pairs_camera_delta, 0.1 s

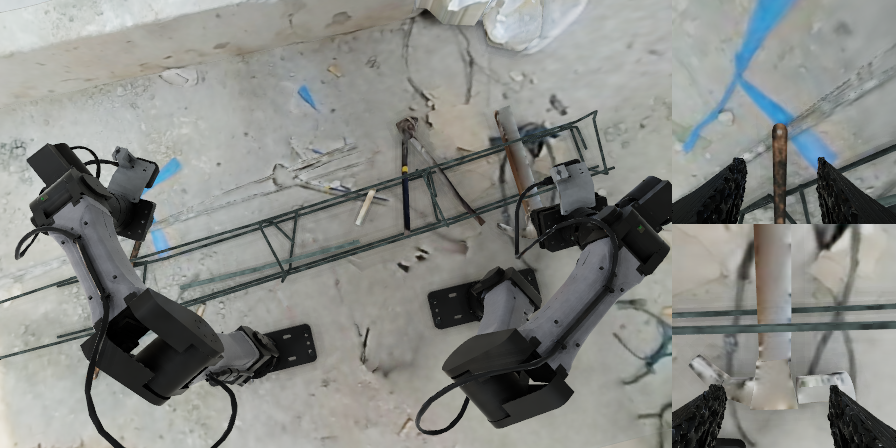R 367 -18 919, -7 -22 97, 96 -28 0, 60. L -345 -11 939, 0 6 100, 96 29 -2, 43. Camera 1004, 0 -9 -100

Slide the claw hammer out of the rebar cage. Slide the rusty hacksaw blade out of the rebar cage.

R: position x=-6 y=-2 z=+5 rotation rx=+1.4 ry=-2.2 rz=-0.8 grip=-1 | L: position x=-2 y=+9 z=+9 rotation rx=-1.7 ry=+0.8 rz=+0.4 grip=-1
